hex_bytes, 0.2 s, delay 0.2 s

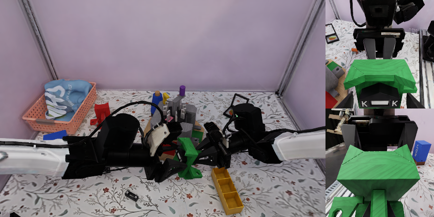R 79 494 365, -95 13 -29, -29 1 96, 14. L 38 470 351, 89 39 25, 28 -1 -96, 67. Camera 679, 0 65 76, 100 0 0

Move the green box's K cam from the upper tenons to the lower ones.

800800800800800800FFF80A80B8027EF80C7FF483
